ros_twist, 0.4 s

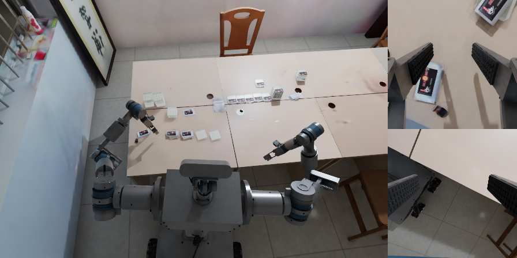R 341 -411 195, 22 4 -97, 57 -82 9, 93. L 548 311 51, 13 -21 -97, -78 -63 3, 58. Camera -183 37 1388, 49 0 -87, 4 -100 2

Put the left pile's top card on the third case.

right_twist: {linear: {x: 0.000, y: 0.000, z: 0.000}, angular: {x: 0.00, y: 0.00, z: 0.00}}
right_gripper: {position: 0.093}
left_twist: {linear: {x: 0.013, y: 0.144, z: -0.034}, angular: {x: 0.11, y: 0.08, z: -0.61}}
left_gripper: {position: 0.050}
